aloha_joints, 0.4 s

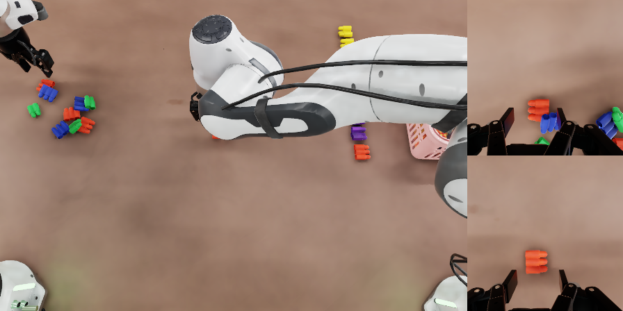R joints 45 44 9 -85 -8 129 56, 425 46 61, 0 0 -100, 4 -100 0, 62. L joints 9 24 -7 -121 5 145 14, 575 560 61, 0 0 -100, -26 -96 0, 65. Camera -2 0 892, 38 1 -93, 3 -100 0
[0.150, 0.410, -0.119, -2.119, 0.089, 2.525, 0.239, 0.71, 0.787, 0.772, 0.160, -1.486, -0.139, 2.246, 0.973, 0.68]

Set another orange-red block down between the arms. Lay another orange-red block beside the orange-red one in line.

[0.150, 0.409, -0.118, -2.126, 0.091, 2.530, 0.238, 0.70, 0.786, 0.778, 0.160, -1.482, -0.138, 2.252, 0.971, 0.68]
